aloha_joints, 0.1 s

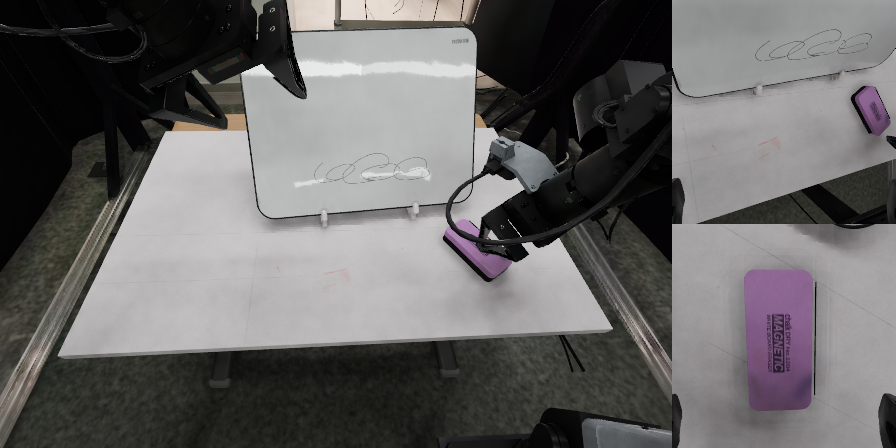R joints -11 79 56 -52 -10 -40, 283 -337 102, 28 11 -95, 50 -87 4, 97. L joints -41 111 128 -78 7 -42, 326 1 281, 29 -41 -87, -8 -91 40, 98. Camera 28 -69 462, 60 -4 -80, -4 -100 2
[-0.711, 1.934, 2.226, -1.356, 0.122, -0.726, 0.99, -0.196, 1.387, 0.983, -0.905, -0.170, -0.705, 0.99]

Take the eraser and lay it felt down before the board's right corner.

[-0.711, 1.934, 2.226, -1.356, 0.122, -0.726, 1.00, -0.201, 1.364, 1.003, -0.919, -0.178, -0.718, 1.00]
